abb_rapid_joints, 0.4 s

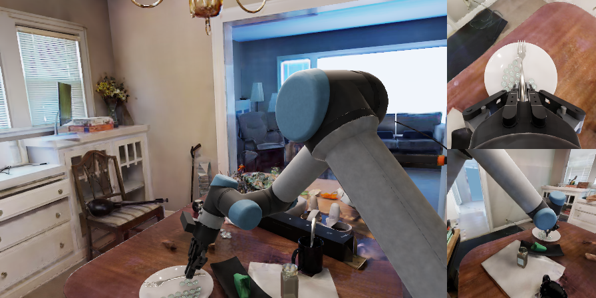R joints -201 -47 93 -143 -67 -74, 724 -34 75, 25 33 -91, 81 -59 1, 14. Camera 134 533 595, 61 -77 -18, -79 -61 -3
MoveAbsJ [-201.4,-46.8,93.2,-143.1,-66.6,-74.3], vmax, fine, tool0;
g_MoveTo 14.1;

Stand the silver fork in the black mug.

MoveAbsJ [-205.0,-56.1,95.6,-134.4,-79.2,-90.7], vmax, fine, tool0;
g_MoveTo 0.0;
